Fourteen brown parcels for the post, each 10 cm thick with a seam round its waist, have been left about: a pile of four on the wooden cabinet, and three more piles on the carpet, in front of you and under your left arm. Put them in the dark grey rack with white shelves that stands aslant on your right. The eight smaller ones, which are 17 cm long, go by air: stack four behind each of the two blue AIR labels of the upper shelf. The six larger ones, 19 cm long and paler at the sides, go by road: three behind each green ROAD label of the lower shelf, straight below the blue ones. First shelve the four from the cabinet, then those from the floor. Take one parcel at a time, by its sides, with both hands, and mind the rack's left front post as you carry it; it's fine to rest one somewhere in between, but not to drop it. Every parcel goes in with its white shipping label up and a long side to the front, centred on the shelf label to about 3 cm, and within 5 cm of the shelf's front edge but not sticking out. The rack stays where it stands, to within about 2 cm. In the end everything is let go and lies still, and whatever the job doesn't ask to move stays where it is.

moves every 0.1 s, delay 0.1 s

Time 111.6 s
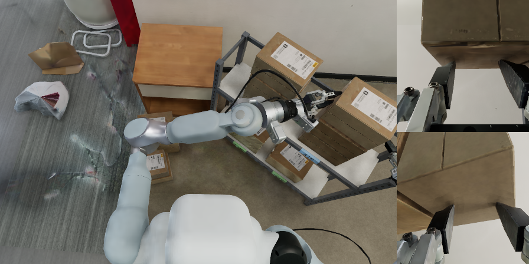C569 R647683322480520596519405524047e629728191 L614683349596507528495600494047e459719327

R493502500 L502502489
R498499497 L498500492
R503498494 L494499495e486486502
R507498493 L491498500e483484502
R509498492 L490498505
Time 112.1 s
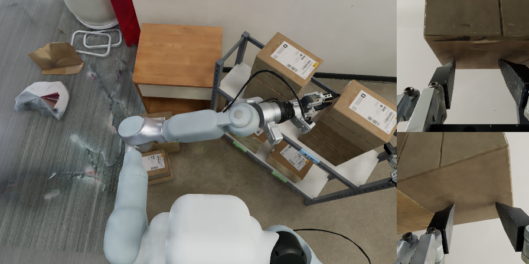C569 R647684321478520595518405524047e628729190 L612684348596507525494600494047e455715328

R506499495 L494500503
R502499498e499496496 L498500500
Re499496496 L500499498
L499499498
hold
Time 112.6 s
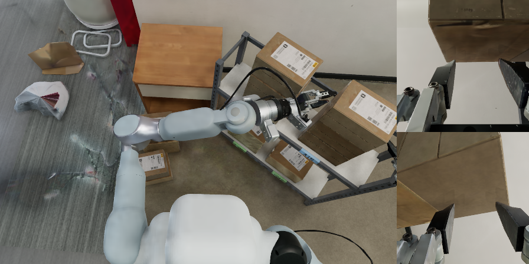C569 R649684319478520595518405524047e627728189 L610684350596507525494600495047e452713328

hold
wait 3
R495505493 L491496499498499498500
R491510486499499501500 L482492497495497495500
R483518477498498502500 L466486495490496491500
R477523471498497502500 L456482491486496489500e469519490
